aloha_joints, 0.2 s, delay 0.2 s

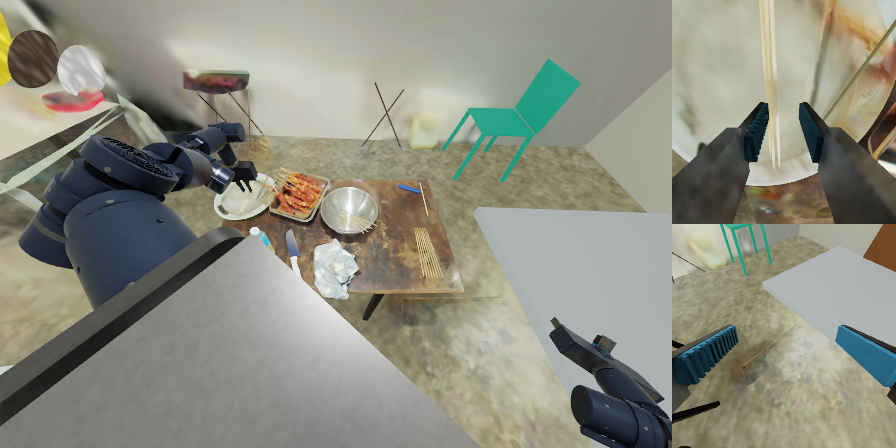R joints 112 -91 72 76 -10 -49 -158, 648 -397 142, 76 2 -65, 2 -100 -1, 92. L joints -118 -47 88 -26 -40 67 4, 388 851 60, 5 0 -100, 62 -79 3, 29. Torso joints 541. Base. Head 41 56. Camera 133 54 821, 42 37 -83, 66 -75 0
[-2.061, -0.822, 1.533, -0.462, -0.704, 1.169, 0.076, 0.31, 1.955, -1.589, 1.263, 1.318, -0.180, -0.862, -2.762, 1.00, 0.541, 0.000, 0.000, 0.000, 0.718, 0.969]

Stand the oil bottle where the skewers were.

[-1.532, -0.882, 1.049, -1.280, -0.678, 1.474, 0.024, 0.46, 1.954, -1.589, 1.264, 1.312, -0.182, -0.858, -2.761, 1.00, 0.541, 0.000, 0.000, 0.000, 0.716, 0.968]
